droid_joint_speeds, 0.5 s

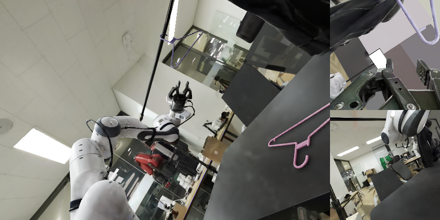R joints 22 38 -1 -83 -89 74 -117, 694 -38 487, 12 -98 14, -56 5 83, 42. Camera -53 -562 327, 68 71 19, 48 -23 -85

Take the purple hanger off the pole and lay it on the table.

[-0.04, -0.14, -0.12, 0.05, -0.30, 0.41, -0.48, 0.52]
